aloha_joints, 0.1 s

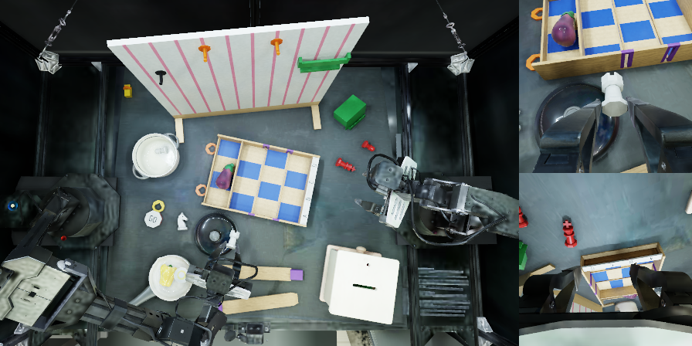R joints -16 -51 65 1 41 7, 55 -265 132, 15 54 -83, -92 37 8, 59. L joints -35 28 6 51 83 -128, -89 60 80, 78 -24 -57, -30 -95 -1, 22. Camera 15 -2 855, 11 -1 -99, 0 -100 1
[-0.616, 0.492, 0.112, 0.892, 1.452, -2.228, 0.38, -0.283, -0.893, 1.139, 0.017, 0.711, 0.129, 1.00]

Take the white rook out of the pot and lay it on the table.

[-0.620, 0.584, 0.002, 0.951, 1.485, -2.228, 0.00, -0.283, -0.893, 1.139, 0.017, 0.711, 0.129, 1.00]
